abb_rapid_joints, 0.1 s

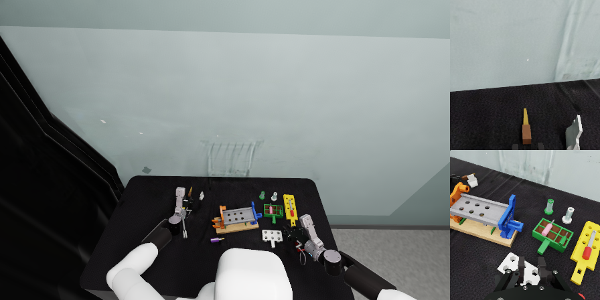R joints 74 91 -109 -123 72 -2 -6, 420 -236 179, 75 46 -47, 53 -85 0, 18. L joints -40 44 69 -67 -71 -4 18, 638 295 35, 90 -6 -43, -6 -100 0, 27. Camera -79 65 1197, 70 2 -71, 5 -100 3
T_ROB_R: MoveAbsJ [73.6,90.9,-108.5,-123.4,72.2,-1.8,-6.1], vmax, fine, tool0;
T_ROB_R: g_MoveTo 17.9;
T_ROB_L: MoveAbsJ [-40.3,43.8,68.7,-67.0,-71.3,-3.7,18.4], vmax, fine, tool0;
T_ROB_L: g_MoveTo 26.9;

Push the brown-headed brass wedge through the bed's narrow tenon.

T_ROB_R: MoveAbsJ [73.4,91.2,-108.8,-123.6,72.2,-2.1,-6.4], vmax, fine, tool0;
T_ROB_R: g_MoveTo 17.3;
T_ROB_L: g_MoveTo 28.2;
